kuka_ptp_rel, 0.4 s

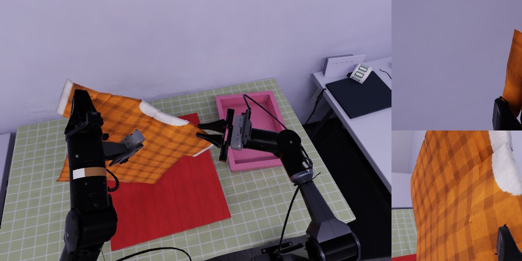R joints 1 81 -80 89 62 -100, 345 -85 436, 44 90 -3, 88 -42 23, 18. L joints -50 86 -128 68 51 80, 338 150 652, 97 -2 24, 21 51 -83, 12. Camera 10 16 1015, 50 -13 -86, -24 -97 0

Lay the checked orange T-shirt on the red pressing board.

R: PTP_REL {A1 4.50, A2 -7.38, A3 0.95, A4 -16.63, A5 -13.16, A6 16.15}
R: GRIP(44.1)
L: GRIP(0.0)
